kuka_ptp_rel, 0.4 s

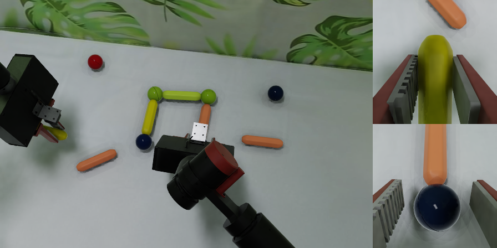R joints 132 -109 -134 -68 -15 86 53, 460 -36 40, 64 -7 -77, -11 -99 0, 46. L joints -122 -87 115 -94 -36 115 65, 438 252 91, -7 -30 -95, -97 23 0, 21. Camera 55 -34 932, 44 3 -90, 6 -100 0

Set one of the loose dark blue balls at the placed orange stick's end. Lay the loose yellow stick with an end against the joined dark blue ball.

R: PTP_REL {A1 1.32, A2 -0.53, A3 1.31, A4 -2.90, A5 0.20, A6 3.79, A7 -2.04}
R: GRIP(45.3)
L: GRIP(0.0)
